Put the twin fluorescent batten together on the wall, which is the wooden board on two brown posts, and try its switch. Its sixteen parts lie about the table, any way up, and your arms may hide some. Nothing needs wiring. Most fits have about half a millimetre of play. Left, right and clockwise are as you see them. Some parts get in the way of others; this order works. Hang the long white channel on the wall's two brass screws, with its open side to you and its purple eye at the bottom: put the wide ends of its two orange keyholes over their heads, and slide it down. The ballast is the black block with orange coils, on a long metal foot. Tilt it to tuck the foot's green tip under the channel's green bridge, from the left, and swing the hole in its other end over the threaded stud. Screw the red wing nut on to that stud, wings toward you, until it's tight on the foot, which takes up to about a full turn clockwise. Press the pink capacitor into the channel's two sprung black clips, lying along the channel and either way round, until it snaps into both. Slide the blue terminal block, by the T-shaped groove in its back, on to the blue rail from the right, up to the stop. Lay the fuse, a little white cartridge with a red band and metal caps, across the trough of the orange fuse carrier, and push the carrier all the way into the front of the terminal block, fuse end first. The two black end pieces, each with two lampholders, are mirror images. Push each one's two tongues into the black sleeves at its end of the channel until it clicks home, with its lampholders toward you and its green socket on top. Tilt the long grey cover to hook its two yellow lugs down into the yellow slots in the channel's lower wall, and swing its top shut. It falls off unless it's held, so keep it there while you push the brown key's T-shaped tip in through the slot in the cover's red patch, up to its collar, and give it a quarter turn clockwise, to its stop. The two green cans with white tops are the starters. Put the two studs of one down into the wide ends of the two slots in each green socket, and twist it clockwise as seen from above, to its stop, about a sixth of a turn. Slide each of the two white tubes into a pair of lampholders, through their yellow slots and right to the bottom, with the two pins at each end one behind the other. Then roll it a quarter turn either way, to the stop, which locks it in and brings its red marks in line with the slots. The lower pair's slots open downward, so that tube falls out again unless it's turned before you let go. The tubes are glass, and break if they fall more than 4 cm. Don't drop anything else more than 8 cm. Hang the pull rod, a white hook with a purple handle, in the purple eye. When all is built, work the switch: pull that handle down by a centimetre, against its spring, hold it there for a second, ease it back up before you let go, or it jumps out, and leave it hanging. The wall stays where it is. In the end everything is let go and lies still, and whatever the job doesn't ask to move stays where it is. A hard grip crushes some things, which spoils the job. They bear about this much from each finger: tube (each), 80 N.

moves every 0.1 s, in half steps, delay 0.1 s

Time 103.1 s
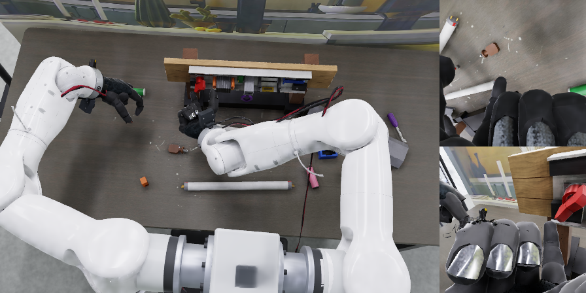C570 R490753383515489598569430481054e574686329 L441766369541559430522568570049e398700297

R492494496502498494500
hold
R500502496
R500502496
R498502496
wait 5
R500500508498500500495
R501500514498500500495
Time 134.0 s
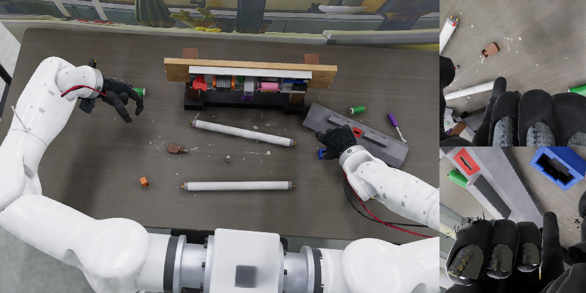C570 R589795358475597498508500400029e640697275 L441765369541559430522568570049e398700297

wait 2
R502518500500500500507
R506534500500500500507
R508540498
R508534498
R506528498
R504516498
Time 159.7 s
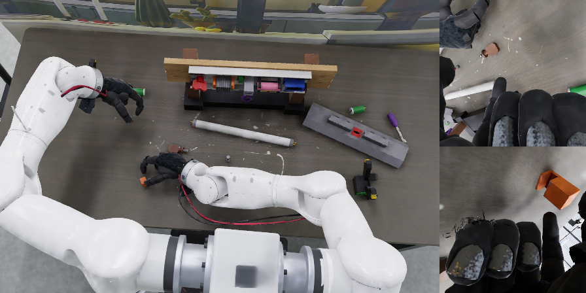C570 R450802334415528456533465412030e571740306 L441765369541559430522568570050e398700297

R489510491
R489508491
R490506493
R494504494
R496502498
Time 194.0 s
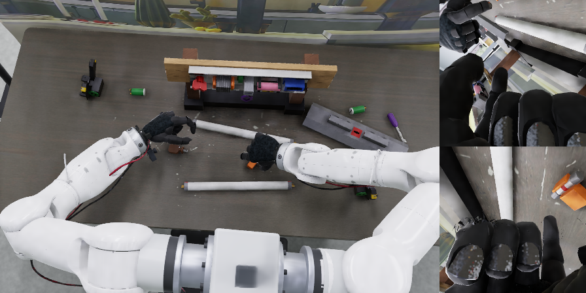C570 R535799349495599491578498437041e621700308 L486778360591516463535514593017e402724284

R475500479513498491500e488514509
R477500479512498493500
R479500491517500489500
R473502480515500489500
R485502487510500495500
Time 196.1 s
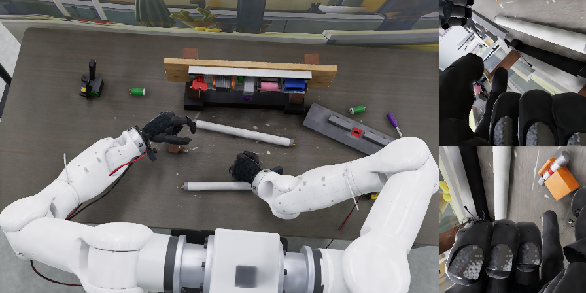C570 R529805344516597520578500438023e609707315 L486778360591516463535514593017e402724284

R511516511
R509514510
R508514508
R506514508
R506512508
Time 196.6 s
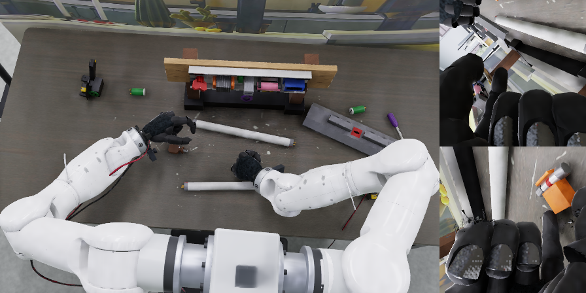C570 R531809346516597520578500437023e609708315 L486778360591516463535514593017e402724284

R504508506
R502504502
hold
hold
hold
R500500500500500500477
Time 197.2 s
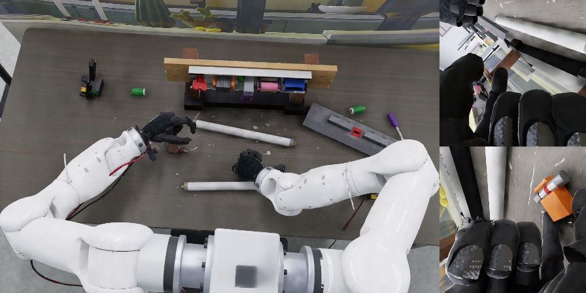C570 R531810347516597520578500437023e609708314 L486778360591516463535514593017e402724284

R500500500500500500477
R500500500500500500489
R500500500500500500489
R500500500500500500489
R500482500
R500464500
R498454504
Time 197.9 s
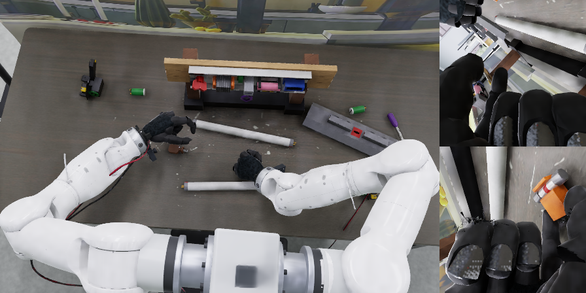C570 R532807346517597519578499438015e610707314 L486778360591516463535514593017e402724284

R498452504
R498470502
R498488502
hold
hold
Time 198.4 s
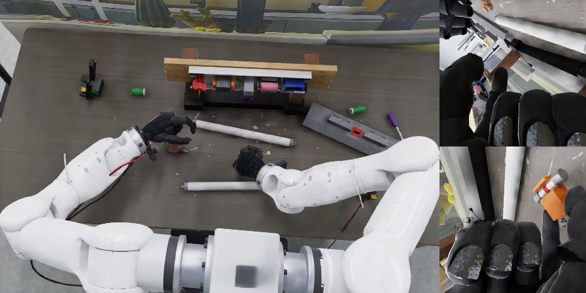C570 R531801347516597520578500438015e614700313 L486778360591516463535514593017e402724284

R519466517502490500490
R536434534502478500490
R549416549502476500490
R547414549502476500490
R547414549504474500490
R549416549504474500490e545450449
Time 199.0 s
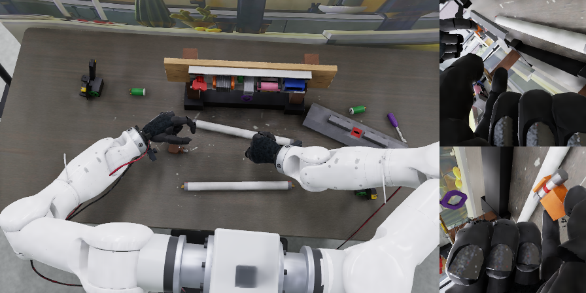C570 R541783355511597522590499457015e624687306 L486778360591516463535514593017e402724284

R551416551504476498490e537460452
R549414553504476500490
R545412553504476500490
R549416553504476500490
R549414553504476500490
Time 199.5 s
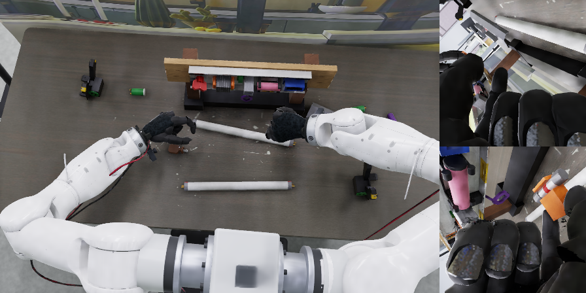C570 R551766364506597525598499478015e630678297 L486778360591516463535514593017e402724284

R551416555504476498490
R530446538504486500490
R511480519e502504498
Re504510498
hold
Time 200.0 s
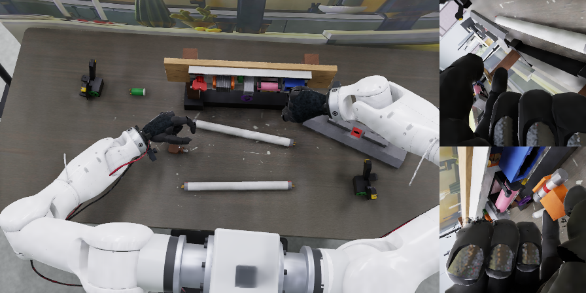C570 R558753372503596527600499492015e630673296 L486778360591516463535514593017e402724284

hold
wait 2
R501500510
R501502516
R499502518
R497500510
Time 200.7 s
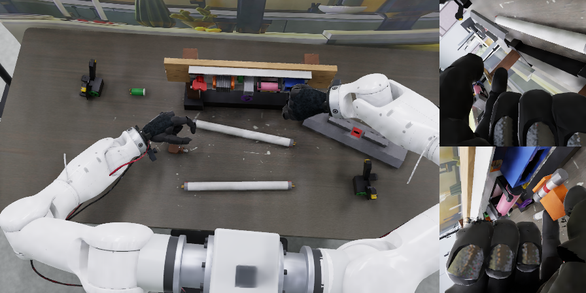C570 R559753374503596527600499491015e630674297 L486778360591516463535514593017e402724284

R497500510502500498490
R497500512
R499502514
R499502514
R496500508
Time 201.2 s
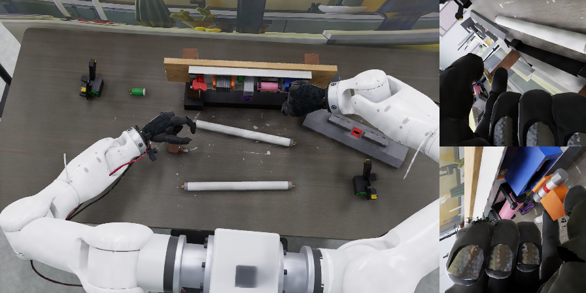C570 R559754377504596528600498491015e628674299 L486778360591516463535514593017e402724284

R496498502
hold
hold
R498500504
R498500508
R499498510
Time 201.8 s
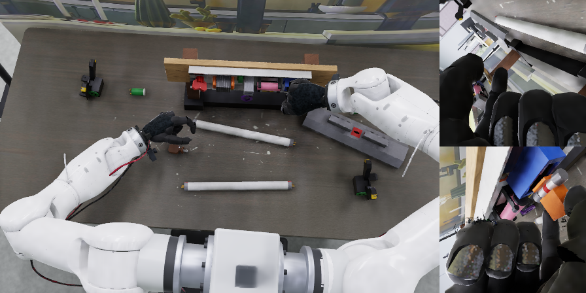C570 R559754378504596528600498491015e628674300 L486778360591516463535514593017e402724284

R499498510
R499500510
R499498512
R501498514
R501498514
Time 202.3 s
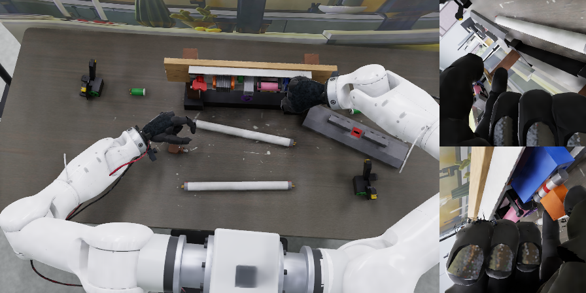C570 R558754380504596528600498491015e627674301 L486778360591516463535514593017e402724284

R499500510
R499500510
R499500510
R499498512
R499498512
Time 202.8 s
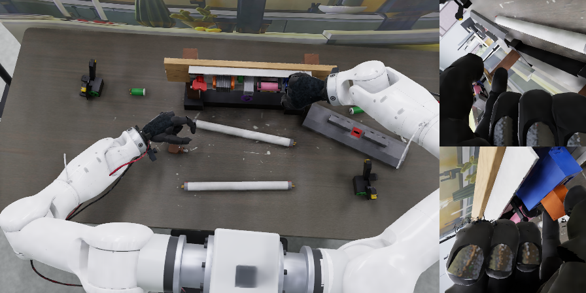C570 R559754383504596528600498491015e625674303 L486778360591516463535514593017e402724284

R501498510
R500498508
R500498508
R500498506
R500500500500500500490
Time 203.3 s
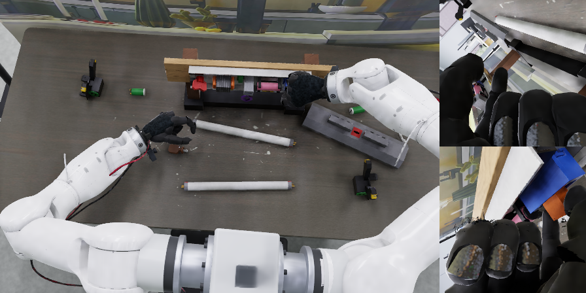C570 R558754384504596527600498492015e624674304 L486778360591516463535514593017e402724284

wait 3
R496500504
R494500506
R494500506
R496498506
R496498504
R496498504
R496498504
R496498506
R496498506
R496498504
R496498504504500500519
R496498504504500500519
R496498504502500500512
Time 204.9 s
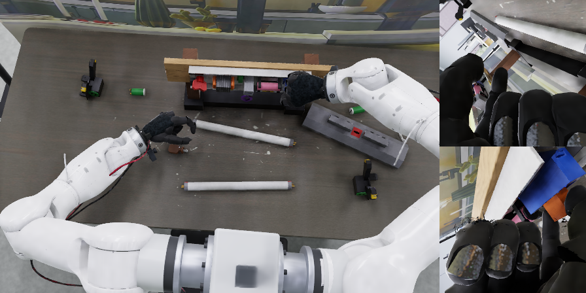C570 R558754384504596527600498492021e624674304 L486778360591516463535514593017e402724284

hold
hold
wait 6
R497478480 L498494494510498501500
R492456460 L495490488520496503500
R489440455500502502500 L493488482522494503500
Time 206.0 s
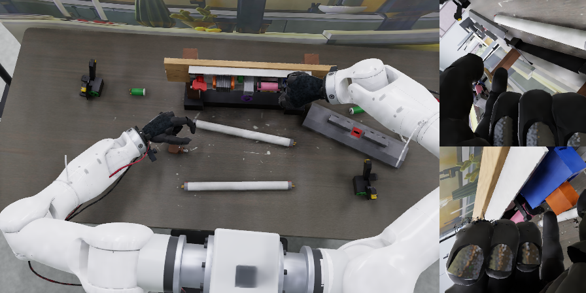C570 R557751382504596527600498492027e625673303 L485777360592519465534509594017e401723283

R492458470 L495492488514496501500
R469482478496508506500 L497492488514498503500
R444500475489514511500 L495488486520496503500
R430504468487514513500 L493486482522494503500
R430508472487514513500 L493488480522494503500
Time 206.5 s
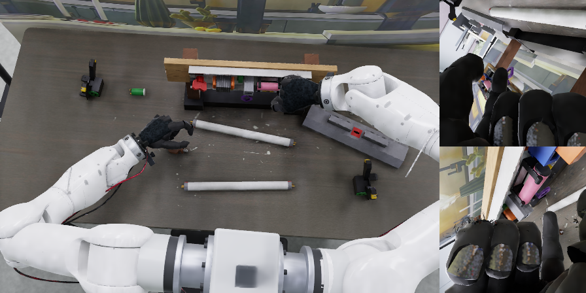C570 R549745374500598521599503484027e628672298 L484775357592527472530494595017e399721279

R428508472487516513500e495524514 L493486480522496503500
R430510474487516513500e493526516 L495488482522496503500
R428510474485516515500 L493488482524496503500
R428514476485516515500 L493486480524494503500
R437516478487514513500 L493488482520494503500
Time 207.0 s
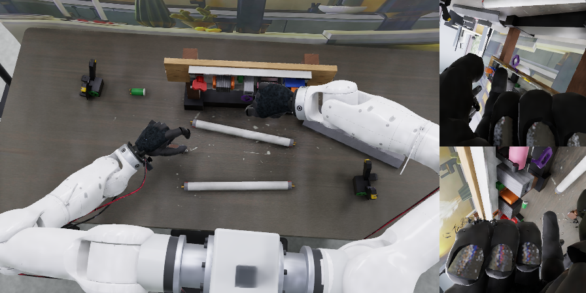C570 R530748368489599508593513465027e625677303 L482771352592535485526472592017e397718275

R439520478485516513500 L495488480522496505500
R437524480483518515500 L493486480526496504500
R447522481487514511500 L495488484522496503500
R449526483487516513500e483540519 L495488482522494503500
R441530485483520517500e479550521 L493484480528494504500
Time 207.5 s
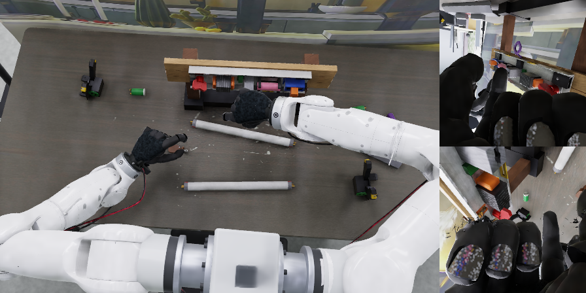C570 R517752364479598498586518451027e621682309 L480768348591540496524455586017e396716273

R453526485485514513500 L493488482520496503500
R455528489487516511500 L493488482520496503500
R447532493483522515500 L493484480528494504500
R457530489487514513500 L495488484520496503500
R459532492487516513500 L495488482520496503500
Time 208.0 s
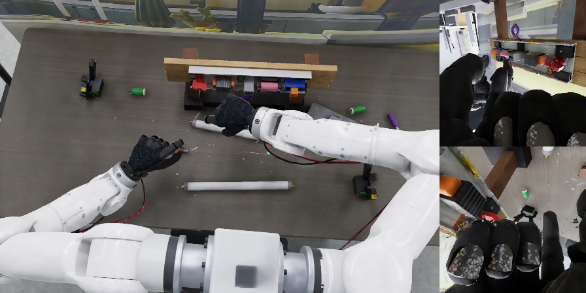C570 R505760361465593489574520436027e615692314 L479764344590543509522438575017e395714271

R452538495483522517500 L491484481528494504500
R461530490487514511500 L495490484520498503500
R464534494487514511500 L495490482520498503500
R454540501483522517500 L491484481528494504500
R465534492487516513500e476554499 L493490484520496503500e501506482
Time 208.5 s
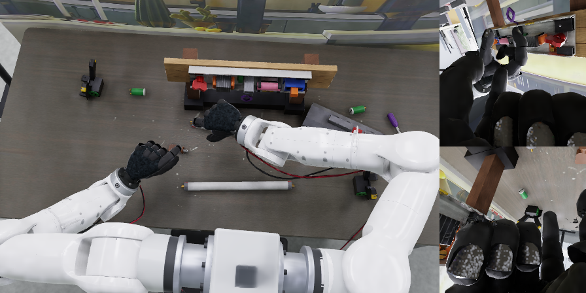C570 R493769360450585484558519421028e608704316 L477760339587542524521422559018e394714269

R470538496487516511500e478558493 L498498494506498500500e503508484
R462546504481522517500
R470538498485514513500
R476542501487516511500
R473552512483522515500
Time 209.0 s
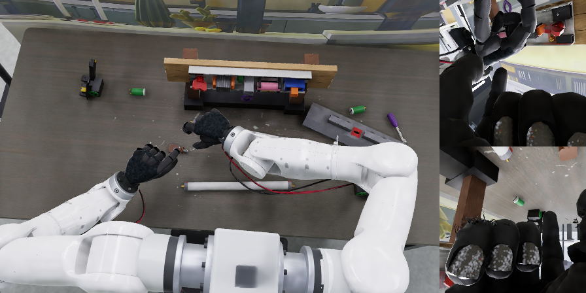C570 R486777360438576482544515412028e601718315 L476760338587541526521421557018e395715268

R478546501487516511500
R484546507489516511500
R483546511487518513500
R484552507485516511500
R492528504492508506500 Le501506488
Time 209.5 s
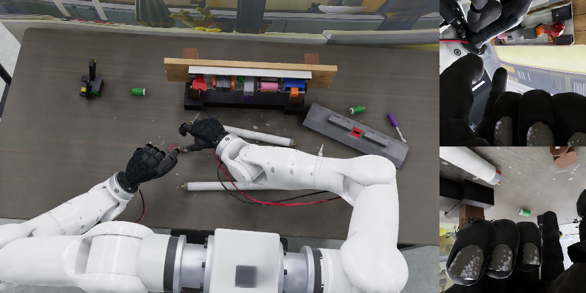C570 R481789361428567482531508405028e595728311 L476760338587541526521421557018e395715267

R494522506494508506500 Le503506486
R492524508494510506500
R492526504492508504500
R494520502494506504500
R494516504496506504500e489520487
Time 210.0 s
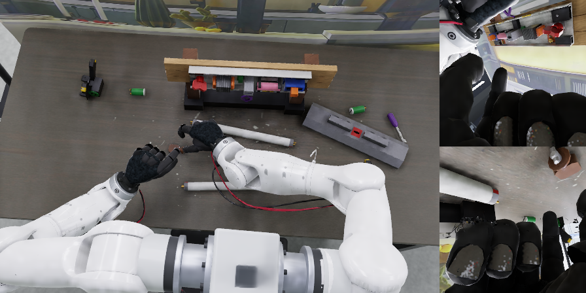C570 R479795362424562484524504403028e591733309 L476760338587541526521421557018e395716266

R494516502496506504500
R496516502494504504500
R496514504496504504500
R496512504498504502500
R498506500 Le501506488
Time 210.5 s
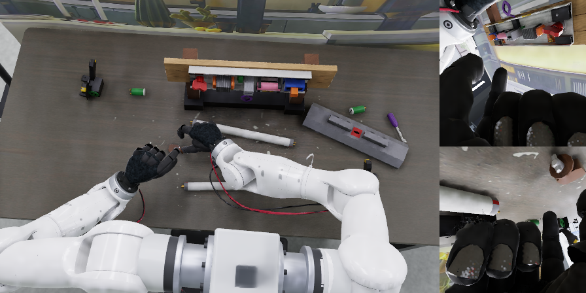C570 R478798362421559485520501402028e588737306 L476760338587541526521421557018e395716266

Le501506490
hold
hold
hold
hold
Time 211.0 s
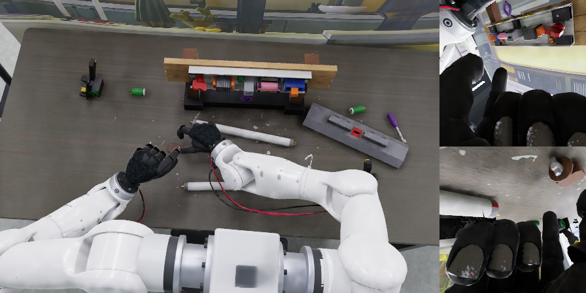C570 R477799362420559485519501402028e588737306 L476760338587541526521421557018e395716265

hold
hold
hold
R490518499498500500511
R482532497498500500511
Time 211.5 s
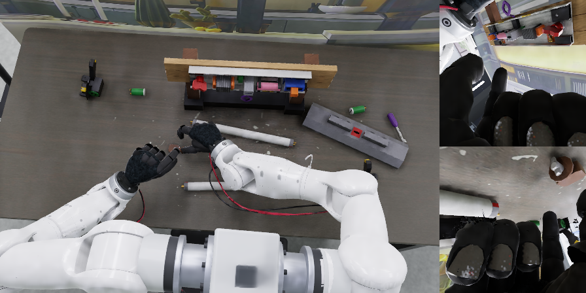C570 R477800363420559485519501402032e587738306 L476760339587541526521421557018e395716265

R480534493498500500506
R490522495
R492518496
R490518497
R488520495
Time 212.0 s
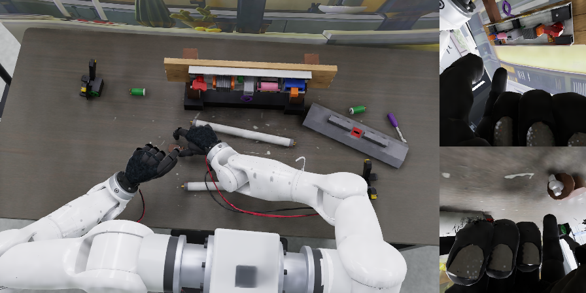C570 R474805362420558485519500402037e582740305 L476760338587541526521421557018e395716265

R490518495
R492516496
R492516496498500500500
R492516496
R494512496
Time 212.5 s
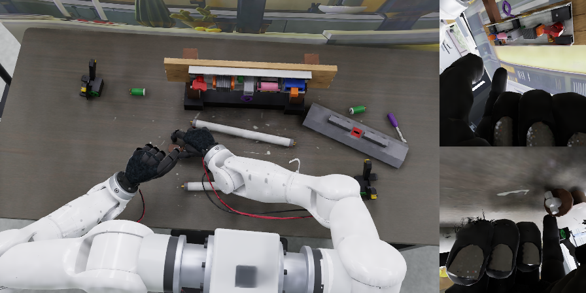C570 R472809362420558484519499402037e578741304 L476760338587541526521421557018e395716265

R496506496
hold
hold
hold
R498500498500500500461
R498500498500500500461
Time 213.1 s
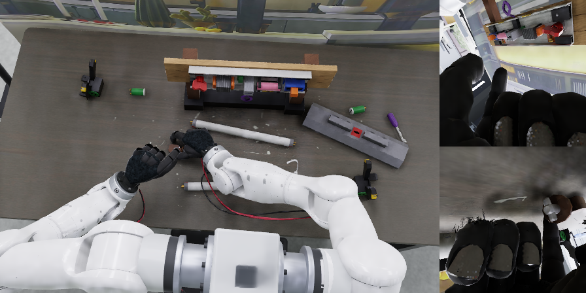C570 R471809361420558484518499402025e578741304 L476760338587541526521421557018e395716265

R500502500500500500479
R500500500500500500479
R500500500500500500479
R500484500
R500466500
R500452502
R500450504
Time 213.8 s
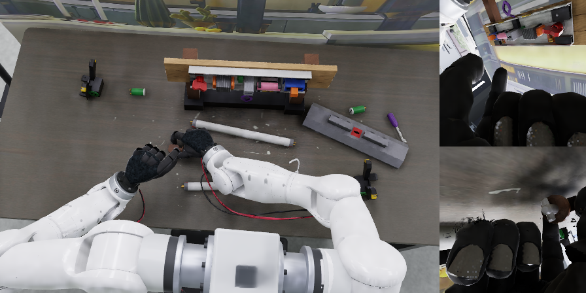C570 R471806361420558484519499402025e579741304 L476760338587541526521421557018e395716265

R500468504
R500486504
R500496504
R500498504
R500496504
R500498504
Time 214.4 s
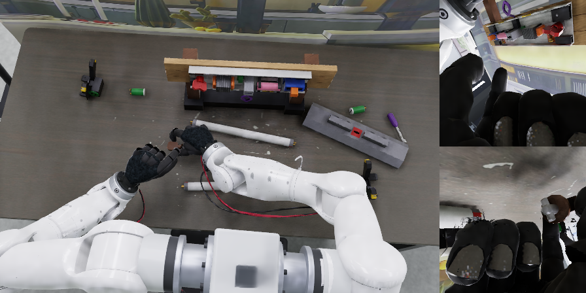C570 R471801361420558484519499402025e582739305 L476760338587541526521421557018e395717265

hold
hold
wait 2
R515476489490498509490 L520506495510502501500
R533452478483498515490 L539514490518502501500
R539446480483498517490 L544516491518500501500
